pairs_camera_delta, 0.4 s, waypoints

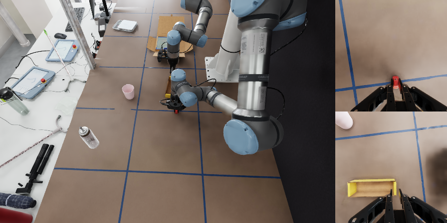R 38 -266 1348, 2 53 85, 15 -84 52, 23. L 58 -7 1225, 1 57 82, -98 -15 11, 20. Camera 1020, -1 -57 -82

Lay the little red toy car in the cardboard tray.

R: position x=+0 y=+0 z=+1 rotation rx=+0.2 ry=-0.1 rz=+0.1 grip=+1 | L: position x=+0 y=-10 z=-15 grip=-20
